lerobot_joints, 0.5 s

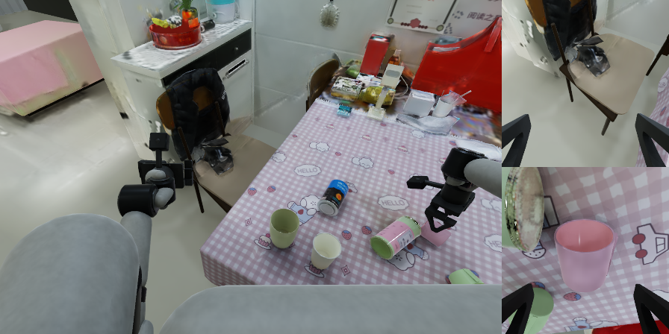R joints -30 50 -37 -69 -14 51 -63, 443 -483 89, -16 -13 -98, 62 -78 0, 85. L joints 18 18 11 -128 13 47 -4, 557 280 194, 87 1 -50, 0 -100 -1, 89. Torso joints 720. Base. Camera 62 58 698, 70 0 -72, 0 -100 0
{"right_j1.pos": -29.6, "right_j2.pos": 49.9, "right_j3.pos": -36.5, "right_j4.pos": -68.9, "right_j5.pos": -14.3, "right_j6.pos": 50.9, "right_j7.pos": -63.2, "right_grip.pos": 95, "left_j1.pos": 18.4, "left_j2.pos": 17.9, "left_j3.pos": 10.9, "left_j4.pos": -128.2, "left_j5.pos": 13.0, "left_j6.pos": 46.7, "left_j7.pos": -4.5, "left_grip.pos": 99, "t1.pos": 720.0, "forward.pos": 0.0, "left.pos": 0.0, "turn_left.pos": 0.0}

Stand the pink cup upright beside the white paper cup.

{"right_j1.pos": -29.6, "right_j2.pos": 43.9, "right_j3.pos": -35.8, "right_j4.pos": -60.5, "right_j5.pos": -21.7, "right_j6.pos": 49.7, "right_j7.pos": -64.3, "right_grip.pos": 96, "left_j1.pos": 18.4, "left_j2.pos": 17.9, "left_j3.pos": 10.9, "left_j4.pos": -128.2, "left_j5.pos": 13.0, "left_j6.pos": 46.7, "left_j7.pos": -4.5, "left_grip.pos": 99, "t1.pos": 720.0, "forward.pos": 0.0, "left.pos": 0.0, "turn_left.pos": 0.0}
